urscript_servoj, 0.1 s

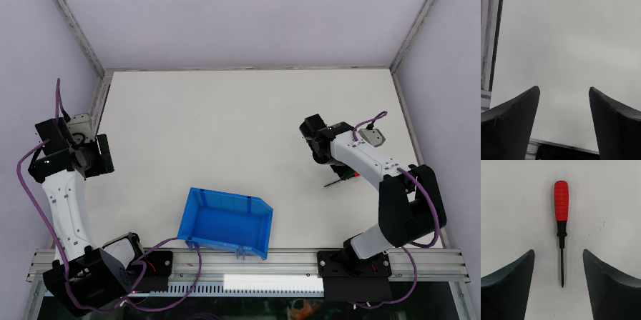R joints 22 87 57 -61 50 90, 269 -312 102, 29 -71 -64, -92 -38 1, 49. L joints 26 58 56 -50 8 11, 231 395 172, 60 13 -79, 21 -98 0, 49. Camera -177 -11 942, 48 2 -88, 1 -100 -2
servoj([0.3921, 1.5200, 0.9981, -1.0584, 0.8702, 1.5684]) # right
rq_move(112) # right
servoj([0.4524, 1.0199, 0.9717, -0.8797, 0.1463, 0.1983]) # left
rq_move(111) # left

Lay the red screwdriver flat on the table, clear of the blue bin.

servoj([0.2459, 1.5193, 0.8560, -0.7344, 0.9047, 1.3350]) # right
rq_move(126) # right
rq_move(114) # left
